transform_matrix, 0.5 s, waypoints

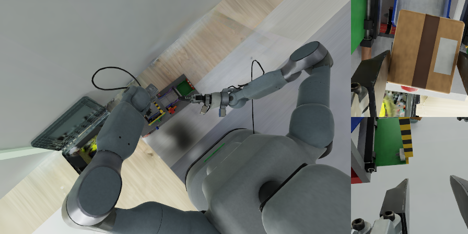R 389 -56 324, 70 72 1, 0 -1 100, 34. L 466 121 339, 3 8 -100, -100 -7 -3, 49. Camera 294 68 1283, 4 -4 -100, -68 -74 0
right matrix: -0.716 -0.003 0.698 0.389 0.698 -0.007 0.716 -0.056 0.003 1.000 0.007 0.324; gripper: 0.034
left matrix: 0.076 -0.997 0.026 0.466 -0.994 -0.074 0.077 0.121 -0.074 -0.032 -0.997 0.339; gripper: 0.049

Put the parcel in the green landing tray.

right gripper: 0.035
left matrix: 0.062 -0.996 0.061 0.466 -0.996 -0.057 0.073 0.108 -0.070 -0.065 -0.995 0.295; gripper: 0.006
